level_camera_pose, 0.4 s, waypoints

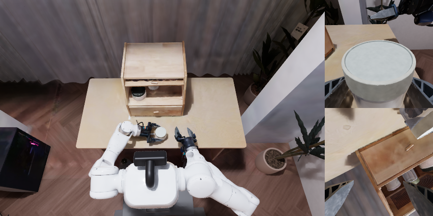R 123 1221 485, -22 25 94, -87 -48 -8, 86. L -25 1317 480, 92 39 -2, -2 1 -100, 77. Camera 1350, -1 89 46, 100 1 0
R531805371478525594413452492086 L494829370592539498498501400077

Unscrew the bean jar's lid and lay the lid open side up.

R521809362472529591407467483086 L494832370592539498498500400036
